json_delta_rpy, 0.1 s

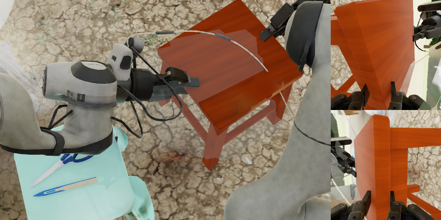R 457 -420 346, -21 86 -46, 12 -45 -89, 35. L 399 -195 340, -15 -89 -42, -8 -41 91, 37. Camera -53 36 1432, 35 -13 -93, -35 -94 0

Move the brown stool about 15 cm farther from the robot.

{"right": {"position": {"x": -0.2, "y": -0.1, "z": -0.4}, "grip": 0.00}, "left": {"position": {"x": -0.1, "y": -0.1, "z": 0.4}, "grip": 0.00}}
